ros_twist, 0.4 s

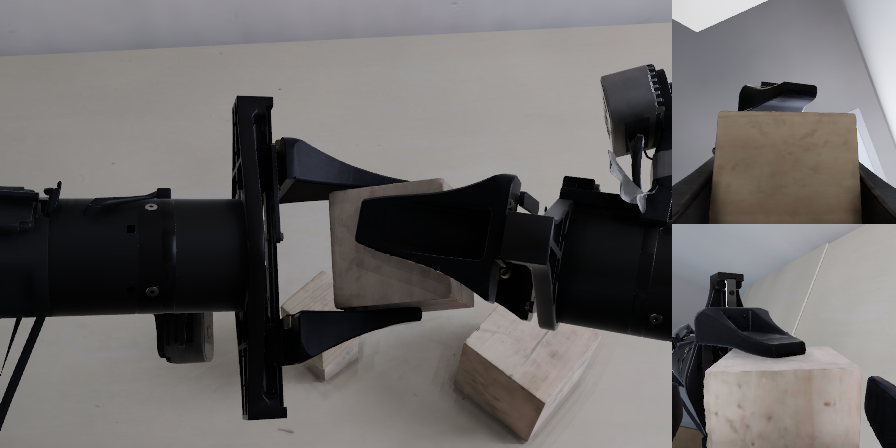R 236 -40 318, 36 91 -20, 39 -34 -85, 99. L 234 -26 309, 11 -97 -20, 91 1 41, 60. Camera -18 12 686, 59 -3 -81, -5 -100 0

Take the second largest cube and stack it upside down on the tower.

right_twist: {linear: {x: -0.034, y: -0.087, z: 0.021}, angular: {x: 0.00, y: 0.00, z: 0.00}}
right_gripper: {position: 0.100}
left_twist: {linear: {x: 0.010, y: 0.029, z: -0.017}, angular: {x: 0.10, y: -0.12, z: -0.06}}
left_gripper: {position: 0.020}
